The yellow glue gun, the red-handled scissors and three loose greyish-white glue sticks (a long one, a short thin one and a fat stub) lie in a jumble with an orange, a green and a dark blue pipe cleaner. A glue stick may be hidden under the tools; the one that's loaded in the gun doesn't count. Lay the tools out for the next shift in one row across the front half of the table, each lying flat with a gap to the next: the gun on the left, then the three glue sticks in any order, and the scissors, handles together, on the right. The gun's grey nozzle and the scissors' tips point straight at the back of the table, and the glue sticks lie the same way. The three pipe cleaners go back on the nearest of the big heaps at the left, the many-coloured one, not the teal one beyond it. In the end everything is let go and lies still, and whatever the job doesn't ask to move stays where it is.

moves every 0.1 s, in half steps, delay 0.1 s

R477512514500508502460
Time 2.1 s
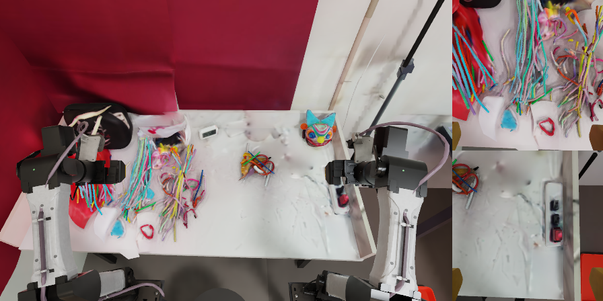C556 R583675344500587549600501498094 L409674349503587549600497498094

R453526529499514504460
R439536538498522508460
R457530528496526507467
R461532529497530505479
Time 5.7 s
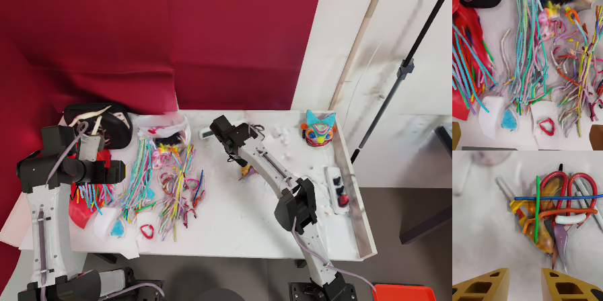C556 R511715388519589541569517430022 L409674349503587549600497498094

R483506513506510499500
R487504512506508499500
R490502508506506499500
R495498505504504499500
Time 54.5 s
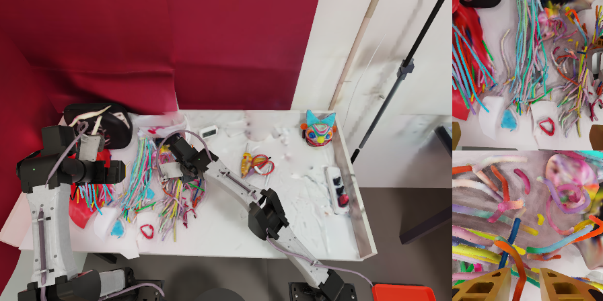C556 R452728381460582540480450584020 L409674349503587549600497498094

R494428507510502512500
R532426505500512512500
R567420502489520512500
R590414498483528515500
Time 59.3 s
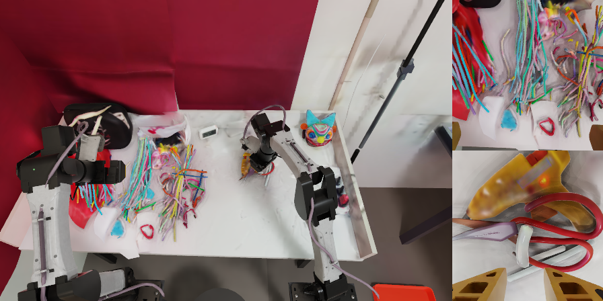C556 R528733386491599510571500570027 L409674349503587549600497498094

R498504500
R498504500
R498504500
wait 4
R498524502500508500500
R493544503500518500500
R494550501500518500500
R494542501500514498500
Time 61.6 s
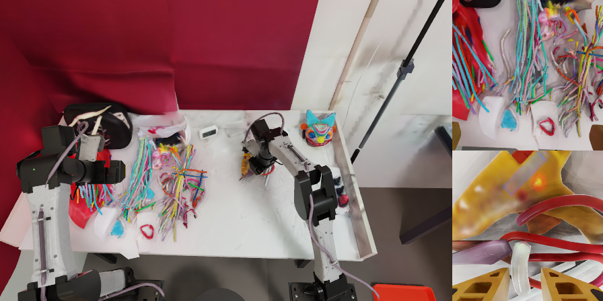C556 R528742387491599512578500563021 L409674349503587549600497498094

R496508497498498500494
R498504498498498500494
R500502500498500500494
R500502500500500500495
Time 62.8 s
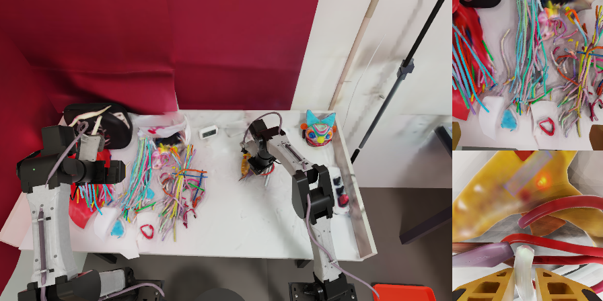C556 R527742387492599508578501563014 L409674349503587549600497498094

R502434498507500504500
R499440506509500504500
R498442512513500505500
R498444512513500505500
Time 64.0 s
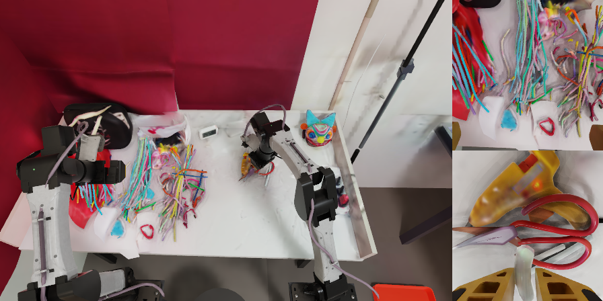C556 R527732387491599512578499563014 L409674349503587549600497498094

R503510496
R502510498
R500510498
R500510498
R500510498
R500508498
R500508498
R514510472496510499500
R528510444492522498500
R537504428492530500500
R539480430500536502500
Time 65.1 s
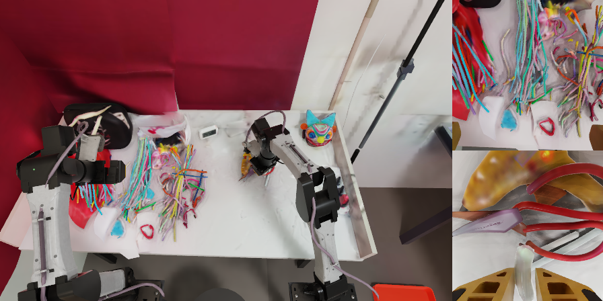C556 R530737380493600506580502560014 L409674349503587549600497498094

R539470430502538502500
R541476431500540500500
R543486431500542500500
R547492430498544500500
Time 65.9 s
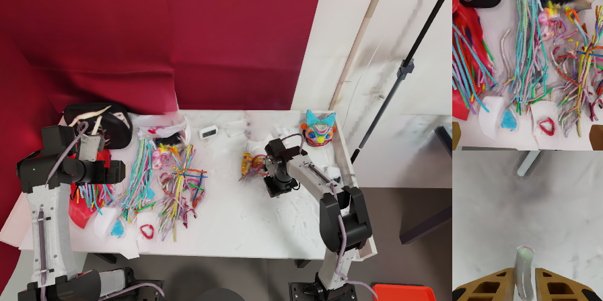C556 R542734355497600502595502530014 L409674349503587549600497498094

R547500430500542498500
R547506430501542496500
R545510432501542496500
R537526450501534496500
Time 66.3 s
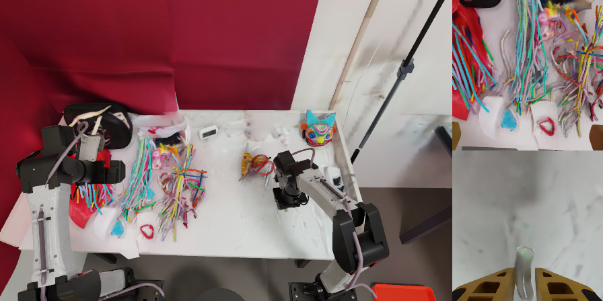C556 R548735342499600500599501512014 L409674349503587549600497498094

R526540471502526498500
R521546480500520498500
R518540481500516498500
R515532485500514498500
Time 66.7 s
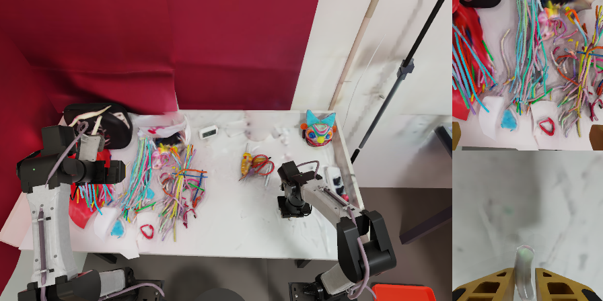C556 R551740337500600500600500502014 L409674349503587549600497498094

R515524489500512498500
R512520492500510498500
R511520494500508498500
R511524494500506498500
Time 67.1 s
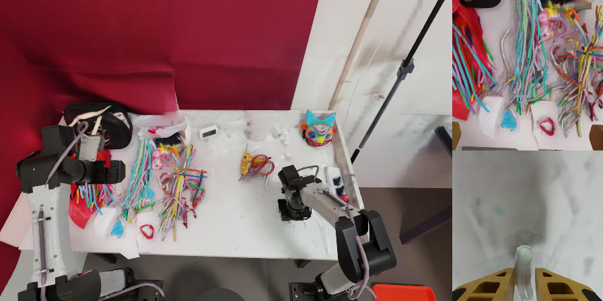C556 R552744336500600500600500499014 L409674349503587549600497498094

R511522494498506498500
R512522492498506498500
R509524494498506498500
R512524492496506497500
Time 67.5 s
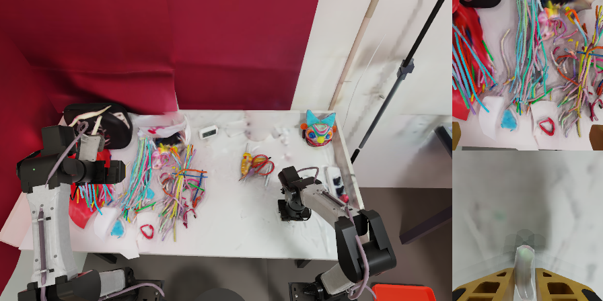C556 R552745337500600502600500499014 L409674349503587549600497498094

R512522490496506497500
R510520490496506497500
R510518490496506497500
R510516492496506497521
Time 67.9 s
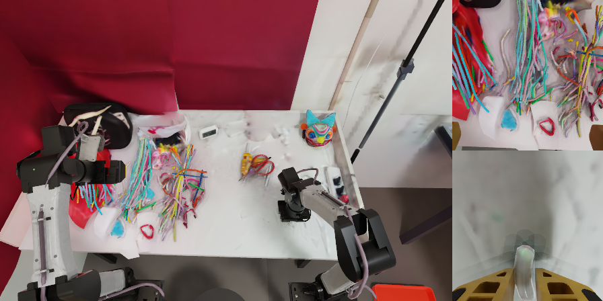C556 R552746336500600502600500499014 L409674349503587549600497498094

R512514492496506497521
R510514492496506499511
R509512494
R505508497
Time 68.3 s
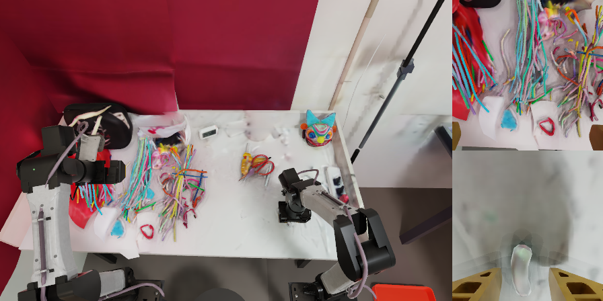C556 R553747336501600501600499497034 L409674349503587549600497498094

hold
hold
hold
hold
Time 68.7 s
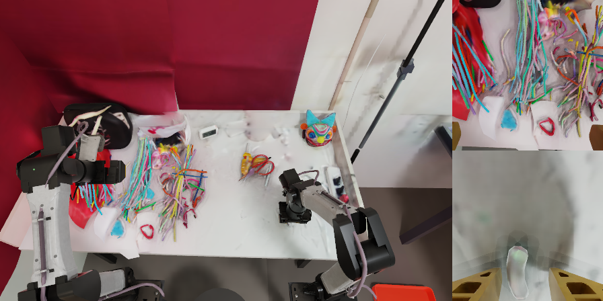C556 R553748336501600500600499496034 L409674349503587549600497498094

hold
R499494504
R499490506
R496478511
R495468515
R494448521
R494434521
R491418525508488502500
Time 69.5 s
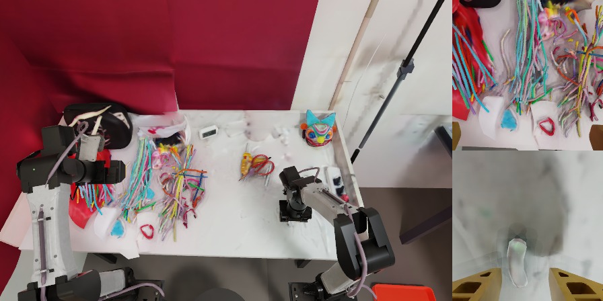C556 R553745335502600497600498496034 L409674349503587549600497498094

R487406532512476502500
R483420543515460505500
R480440549517448506500
R478462547514442503500
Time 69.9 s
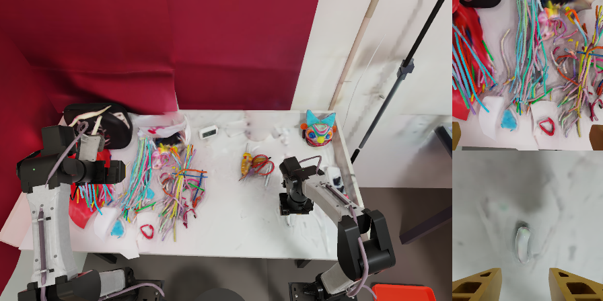C556 R552735339501600498600499505034 L409674349503587549600497498094

R478476547510438502500
R478486548506438499500
R476490546504436499500
R475488550506436499500
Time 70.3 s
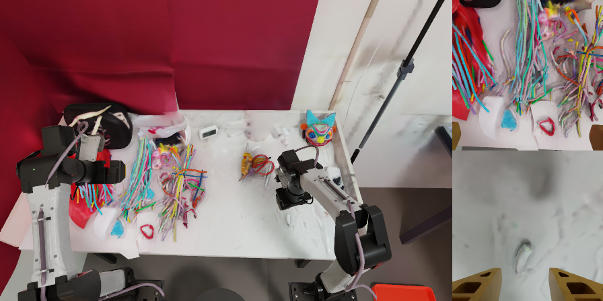C556 R550734346501600502595499530034 L409674349503587549600497498094

R473486552508436500500
R473486552508434500500
R471488553510434500500
R469488553510434500500
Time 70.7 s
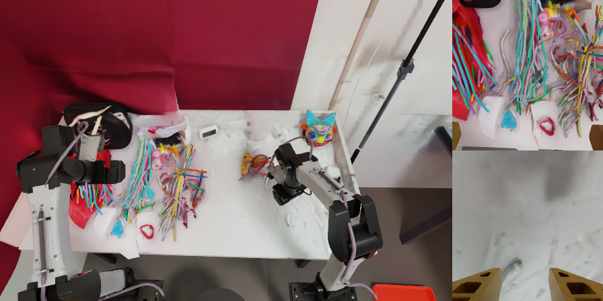C556 R548734352500600503584498554034 L409674349503587549600497498094

R469488553510434500500
R466486554510434500500
R466488554510434500500
R464488554511434498500
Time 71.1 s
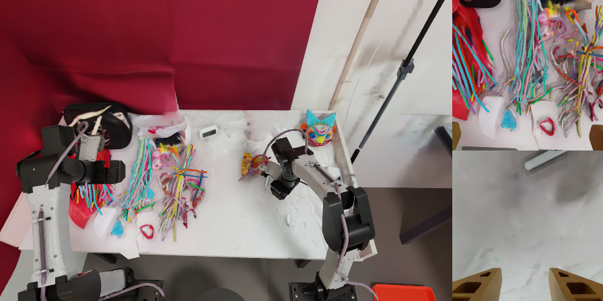C556 R546735360500600505566496575034 L409674349503587549600497498094

R465488552511434498500
R465488552511432498500
R465488552511432498500
R465488552509434498500
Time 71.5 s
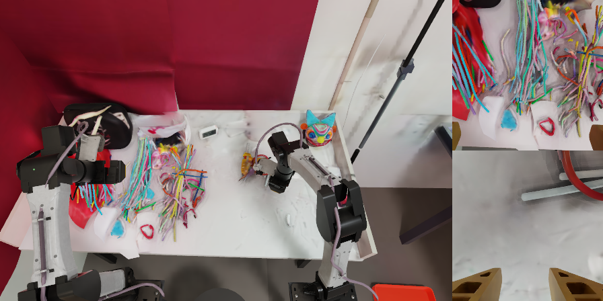C556 R544735367499600508543493590034 L409674349503587549600497498094

R465490550509434496500
R464490546509434496500
R465490542507434495500
R464490544507434495500
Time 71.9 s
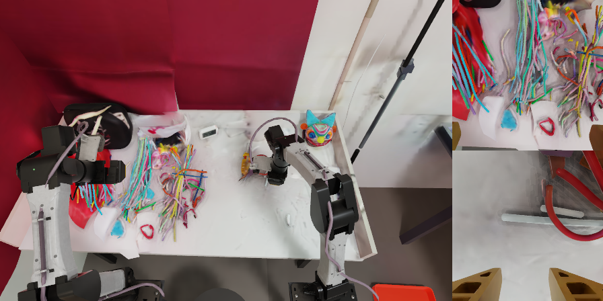C556 R541736375498599512516489598034 L409674349503587549600497498094

R464492544507434495500
R465492542507434495500
R463492541507432495500
R468490528505448497500
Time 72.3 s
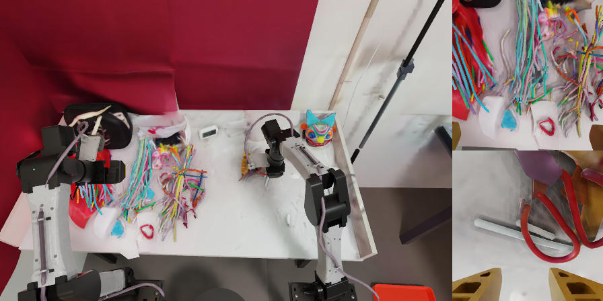C556 R538736383497599514488485598034 L409674349503587549600497498094

R468492524505452497500
R469490522505454497500
R467492524505456497500
R470492514504466499500
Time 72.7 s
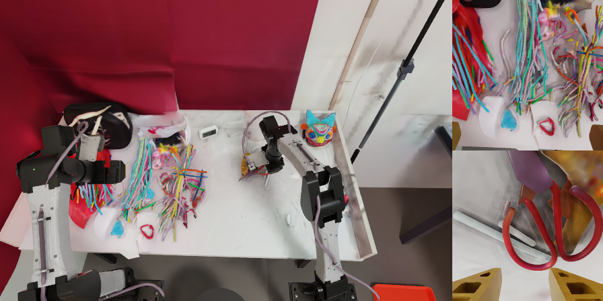C556 R537736388496599516469484594034 L409674349503587549600497498094

R471492512502470498500
R473492511502470498500
R470492516504470499500
R470494514502468498500
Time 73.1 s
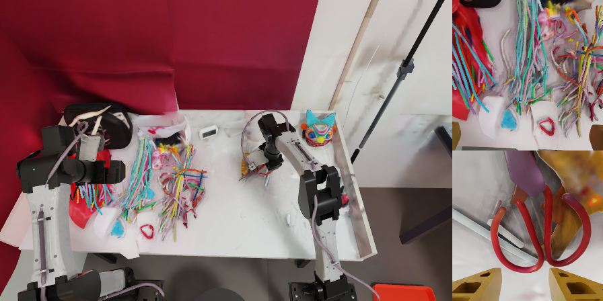C556 R536736390496599516458484589034 L409674349503587549600497498094

R470492514502468498500
R473492511502474500500
R475492503502480500500
R476492499502486502500
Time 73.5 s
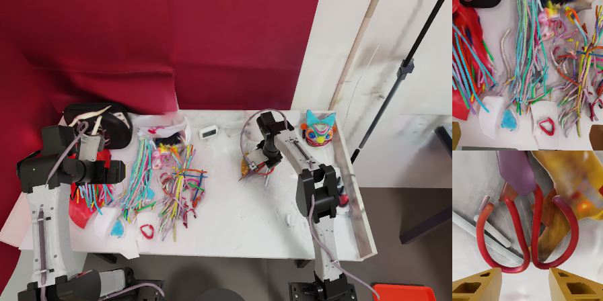C556 R535737393496598517450483585034 L409674349503587549600497498094

R476492497500488502500
R478492496500490502500
R476492497500490502500
R480494498500492502500
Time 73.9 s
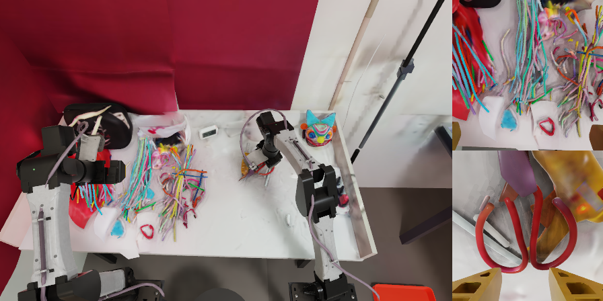C556 R534736393496598517447483583034 L409674349503587549600497498094

R486496499500494502500
R494500499
hold
hold
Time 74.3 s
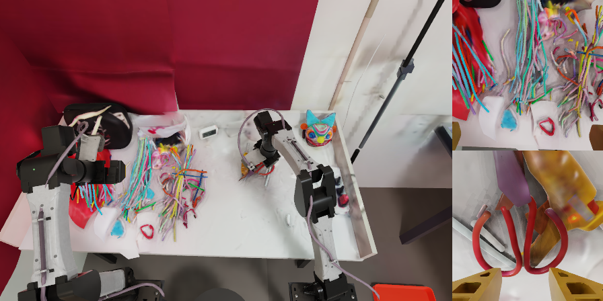C556 R532735393494598518445482581034 L409674349503587549600497498094

hold
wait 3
R498522498
R495546493
R496556489500500500500
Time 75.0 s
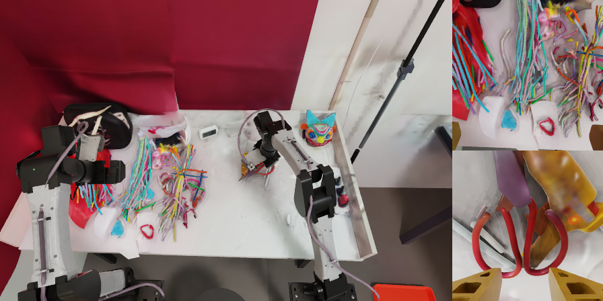C556 R532737393494598518445482581034 L409674349503587549600497498094

R499552485
R500532492
R499522494
R501520494
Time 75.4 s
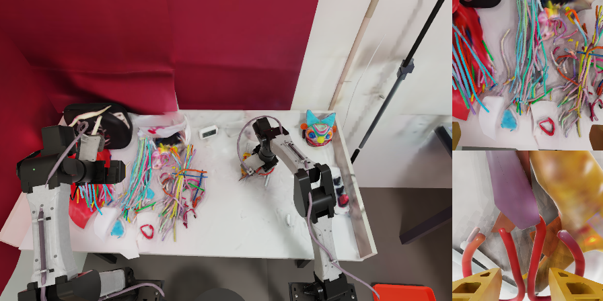C556 R531743393494598518444481581034 L409674349503587549600497498094

R502520492
R502518492
R502518490
R502516490
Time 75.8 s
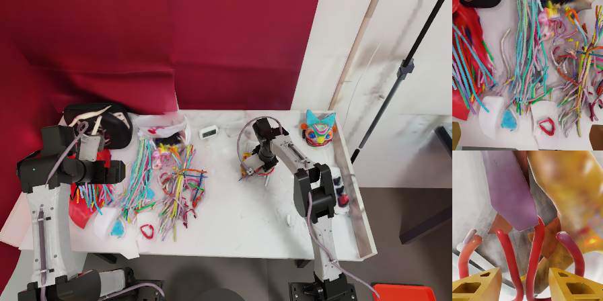C556 R531744393493598519444481581034 L409674349503587549600497498094

R502516492
R501510494498500498495
R499506496498500498495
R498504498498500498494
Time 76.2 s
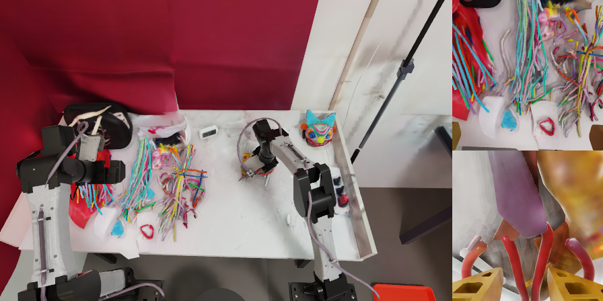C556 R531745392494598518444482581031 L409674349503587549600497498094

R500502498500500498494
R504502501500502500494
R504500501500502500494
R504498501500502500494
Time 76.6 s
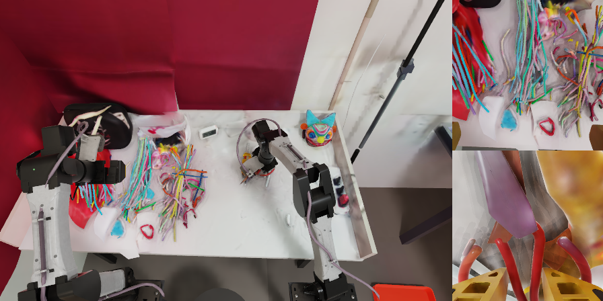C556 R531746392494598517444482581024 L409674349503587549600497498094

R504498501500502500495
R504498503500502500495
R503494505500502500507
R500490508
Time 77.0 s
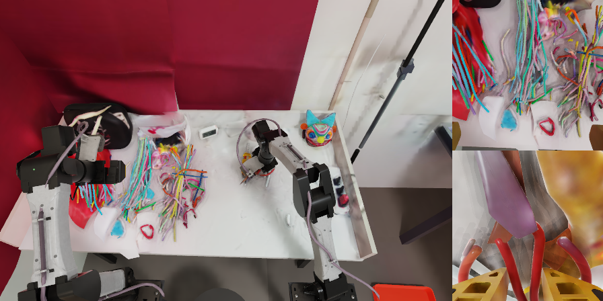C556 R531746392494598517444482581023 L409674349503587549600497498094

R500482512
R498474518
R499460516
R499446516506502501500
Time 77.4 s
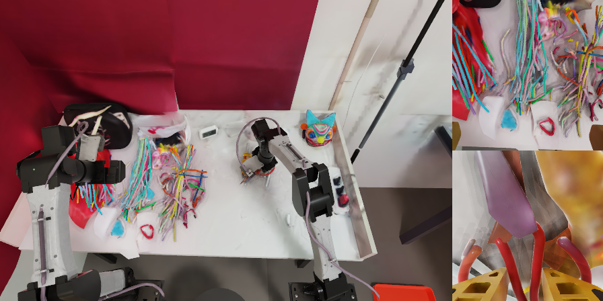C556 R531746392495599515444485581023 L409674349503587549600497498094

R501426506508502502500
R504414499510502502500
R504426499510502502500
R500426508514502503500
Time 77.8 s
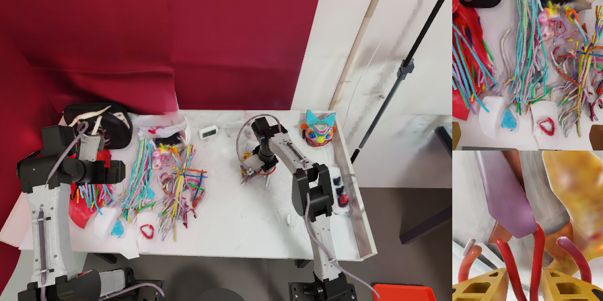C556 R531743390496599511444488582023 L409674349503587549600497498094

R499426514515502505500
R499426516517502506500
R498426518517502506500
R499426516517502506500
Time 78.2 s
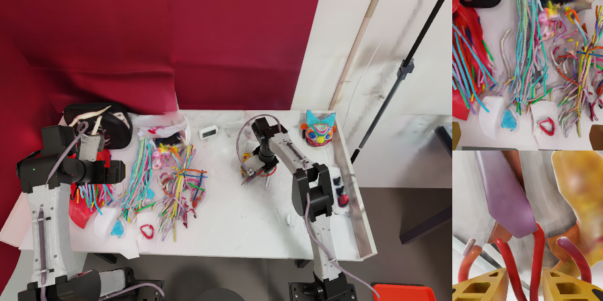C556 R532743389496599510443489582023 L409674349503587549600497498094

R497432516515502505500
R500452512512502502500
R501482506
R502506498
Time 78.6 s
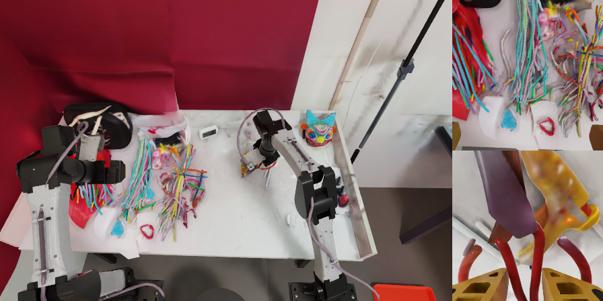C556 R531732392494598519444481581023 L409674349503587549600497498094

R503512496
R503512496
R501512496
R501512496
R500512498
R501512496
R500510498
R501510496
R500510498
R510512482493514503500
R521512466491530504500
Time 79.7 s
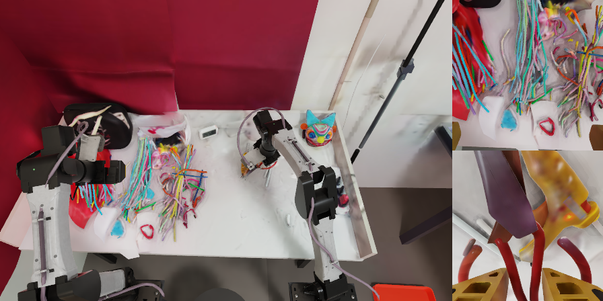C556 R531733391495598518445482582024 L409674349503587549600497498094

R529506457493544507500
R528478463500550510500
R529458467506554511500
R535458468506556511500
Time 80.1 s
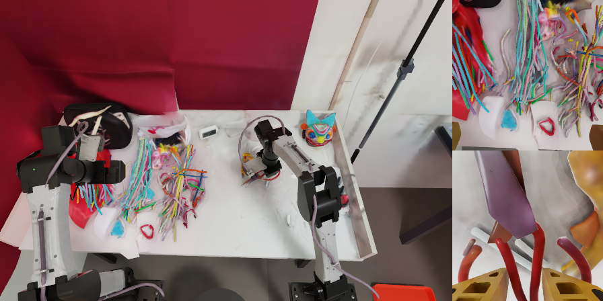C556 R535739382498600510460490591024 L409674349503587549600497498094

R537470467502558511500
R536478465500558510500
R534480466500558510500
R534478466500558510500
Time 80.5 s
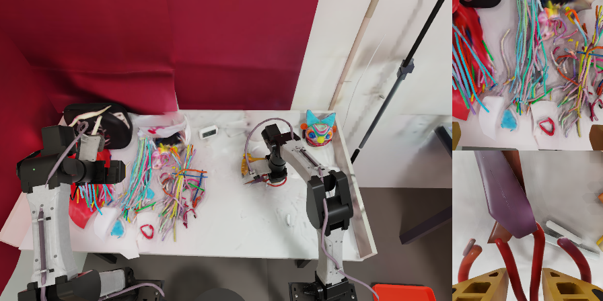C556 R540737375499600508486492599024 L409674349503587549600497498094

R534476466502558511500
R532478466502560511500
R530480465500558510500
R530482465500558510500
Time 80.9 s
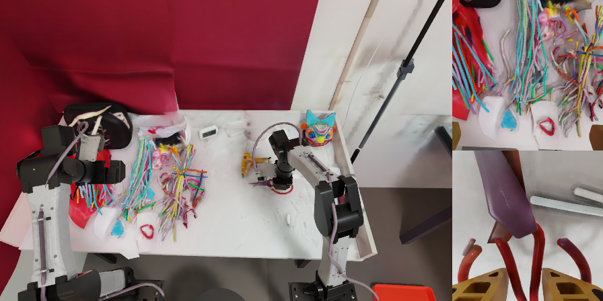C556 R546737367500600505514495599024 L409674349503587549600497498094

R530484465500558510500
R530484463500558510500
R530484465500558508500
R528484465502558509500
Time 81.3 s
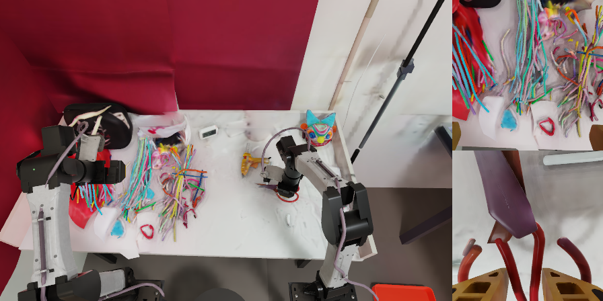C556 R551737359500600501541499591024 L409674349503587549600497498094

R528486465501558506500
R528486463501558506500
R530488463501558506500
R530488461501558506500
